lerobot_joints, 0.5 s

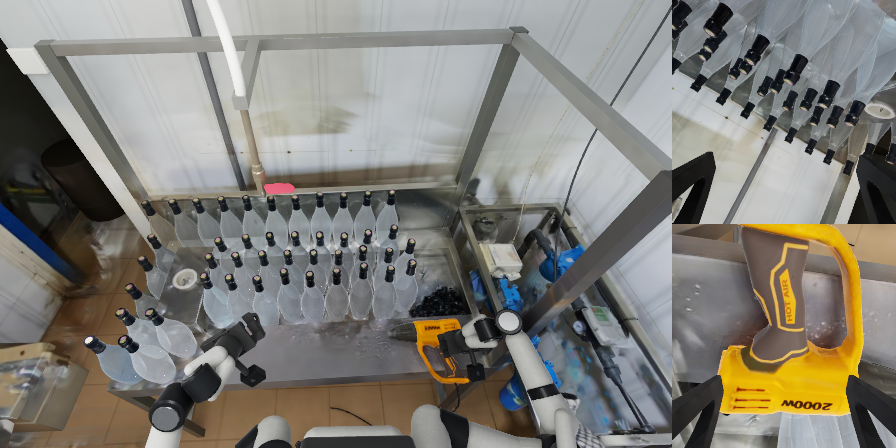R joints 35 89 63 -124 -22 -88 -62, 313 -340 122, 17 3 -99, -16 99 0, 78. L joints 47 69 126 -141 26 -38 -87, 281 265 377, 78 -1 -63, -34 84 -43, 90. Camera -65 34 1158, 65 -1 -76, -2 -100 0
{"right_j1.pos": 35.4, "right_j2.pos": 89.1, "right_j3.pos": 63.1, "right_j4.pos": -123.7, "right_j5.pos": -21.7, "right_j6.pos": -87.6, "right_j7.pos": -61.9, "right_grip.pos": 87, "left_j1.pos": 46.6, "left_j2.pos": 68.7, "left_j3.pos": 125.9, "left_j4.pos": -140.6, "left_j5.pos": 26.4, "left_j6.pos": -38.3, "left_j7.pos": -86.6, "left_grip.pos": 100}

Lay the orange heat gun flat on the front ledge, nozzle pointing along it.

{"right_j1.pos": 23.1, "right_j2.pos": 79.5, "right_j3.pos": 41.6, "right_j4.pos": -129.2, "right_j5.pos": -55.0, "right_j6.pos": -86.2, "right_j7.pos": -41.9, "right_grip.pos": 87, "left_j1.pos": 46.6, "left_j2.pos": 68.7, "left_j3.pos": 125.9, "left_j4.pos": -140.6, "left_j5.pos": 26.4, "left_j6.pos": -38.3, "left_j7.pos": -86.6, "left_grip.pos": 99}
